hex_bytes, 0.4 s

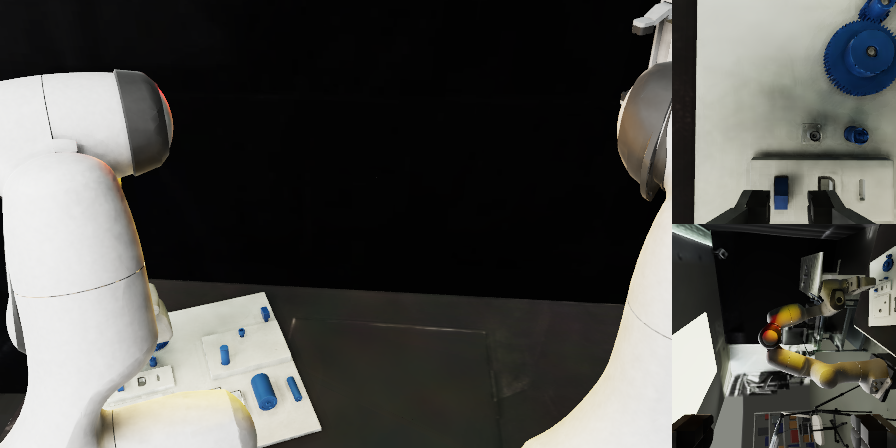R 370 265 775, -92 10 -37, 10 99 4, 78. L -381 817 821, 0 100 3, 94 -1 34, 21. Camera 880, 0 54 84, 100 0 0

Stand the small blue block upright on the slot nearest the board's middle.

800800800800800800000986A228D380F7D37FDB69
